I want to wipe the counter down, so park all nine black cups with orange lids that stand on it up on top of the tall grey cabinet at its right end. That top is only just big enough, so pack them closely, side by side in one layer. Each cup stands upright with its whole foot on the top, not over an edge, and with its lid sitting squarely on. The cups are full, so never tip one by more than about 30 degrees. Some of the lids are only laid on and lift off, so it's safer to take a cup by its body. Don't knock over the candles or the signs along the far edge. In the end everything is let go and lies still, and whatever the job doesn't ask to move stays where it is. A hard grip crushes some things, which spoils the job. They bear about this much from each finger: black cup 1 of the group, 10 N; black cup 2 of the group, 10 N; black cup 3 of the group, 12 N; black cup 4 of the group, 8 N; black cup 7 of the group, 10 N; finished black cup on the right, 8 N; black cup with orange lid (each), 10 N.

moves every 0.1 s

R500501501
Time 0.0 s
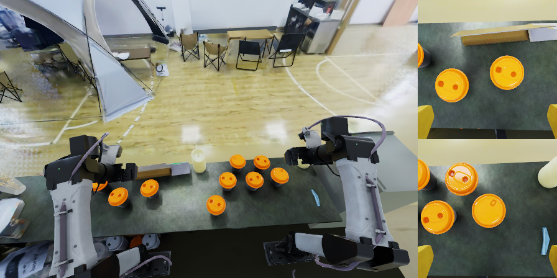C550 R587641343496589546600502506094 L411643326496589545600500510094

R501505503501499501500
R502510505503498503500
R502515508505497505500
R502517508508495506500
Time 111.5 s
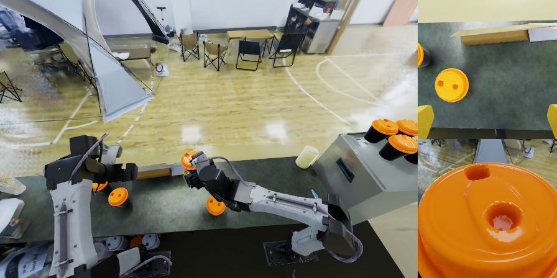C550 R479646337444537574580499560072 L411643326496589545600500510094

hold
R500498500
R500497500
R500498500
R500498500
hold
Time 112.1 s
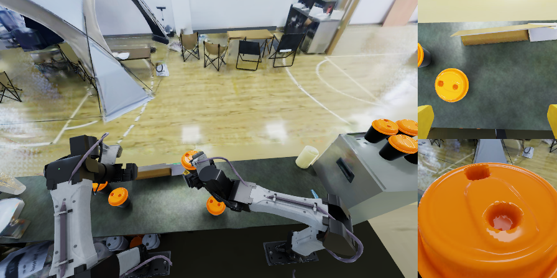C550 R480646337444536575580500560072 L411643326496589545600500510094

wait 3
R501500501
R505499507500502500500
R512498515500503499500
R520496525500505499500
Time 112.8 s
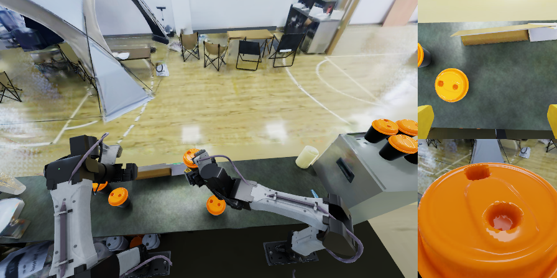C550 R482646341447536577582500557072 L411643326496589545600500510094

R527494532499507499500
R533493537499507499500
R539490542499507499500
R546486545500508500500
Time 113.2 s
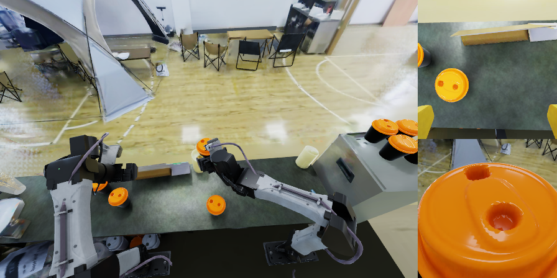C550 R496646356459538583589500545072 L411643326496589545600500510094

R554482547500509500500
R561478547500510501500
R569475546501511501500
R576471542502511502500
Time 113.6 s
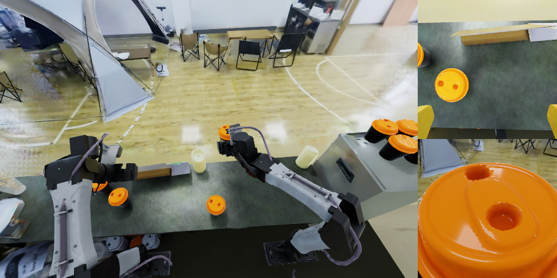C550 R521644374476540588596499527072 L411643326496589545600500510094

R583470537502511501500
R589470531502512501500
R594469524502512501500
R597470516502513501500
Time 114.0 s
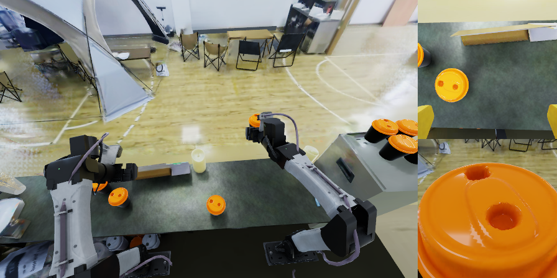C550 R557639386497541591600500503072 L411643326496589545600500510094

R599469507502513501500
R599469497503513500500
R598468488503513500500
R596468478503512499500
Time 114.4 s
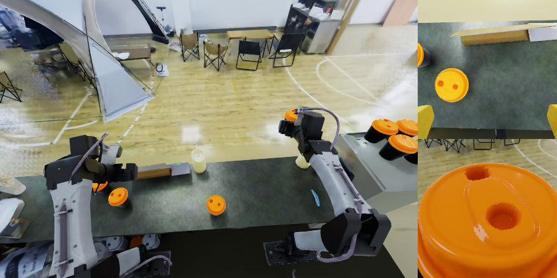C550 R597634386519542589598501478072 L411643326496589545600500510094

R592468470503512499500
R586469462504512499500
R579470456504512498500
R571471451503511498500
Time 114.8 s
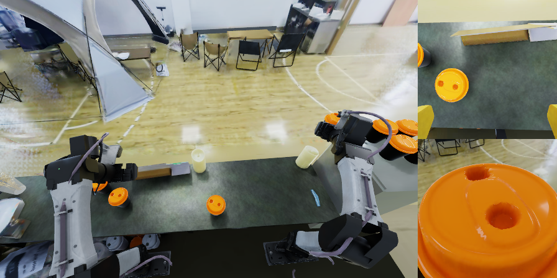C550 R632628372540541582589502455072 L411643326496589545600500510094

R564471448503510498500
R556471446503510497500
R548471445503509497500
R540473446503508497500
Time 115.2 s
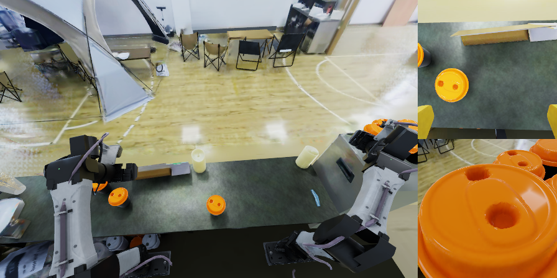C550 R655624351556541572578502438072 L411643326496589545600500510094

R533473448503507497500
R525475452502506497500
R519477457502505496500
R514478463502503496500
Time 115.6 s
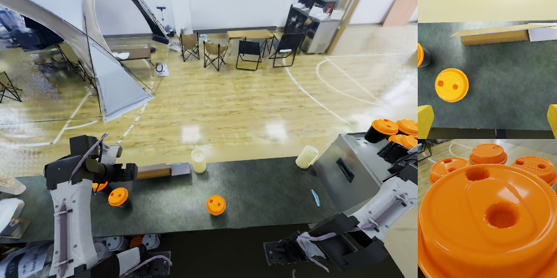C550 R667620332567539563568502427072 L411643326496589545600500510094

R510480469501502497500
R506481476501501497500
R503483484501499497500
R500485492501498497500
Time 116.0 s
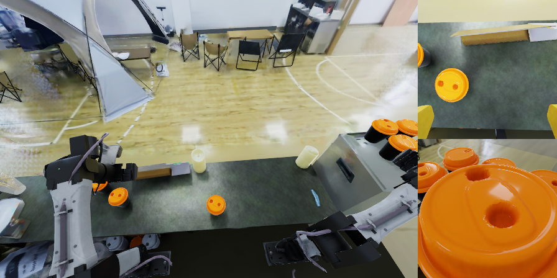C550 R672618322571538558563502422072 L411643326496589545600500510094

R497486500501496497500
R496487504501496497500
R496487504501496497500
R497488504501496498500
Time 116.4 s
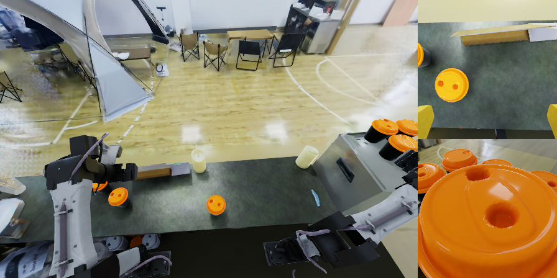C550 R671617321572538559563502422072 L411643326496589545600500510094

R497489504501496498500
R498491504500497498500
R499496503
R501500502
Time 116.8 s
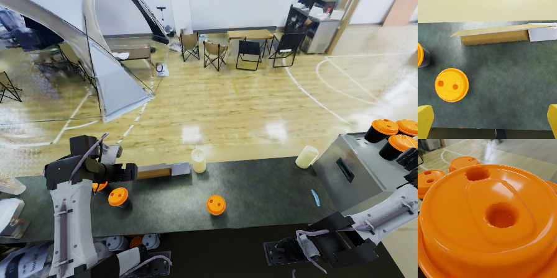C550 R670614322571535561565501424072 L411643326496589545600500510094

R501502502
R501502501
R502502501
R502502501
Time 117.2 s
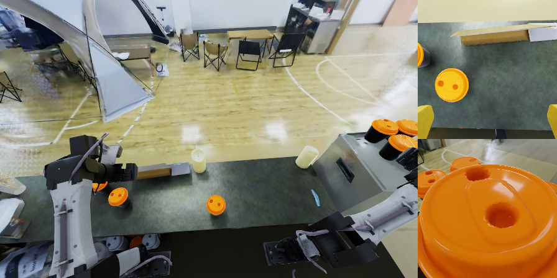C550 R670613322571535561565501424072 L411643326496589545600500510094

R502503501
R501503501
R501502501
hold
hold
